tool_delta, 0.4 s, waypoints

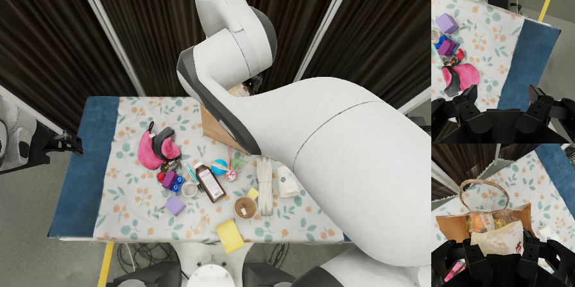R 67 566 417, 23 97 9, 82 -14 -55, 53. L -417 572 208, 0 100 0, -97 0 -26, 80. Camera 882, -2 92 39, 100 2 0

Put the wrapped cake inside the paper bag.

R514499505496502503501 L500500500500500500500
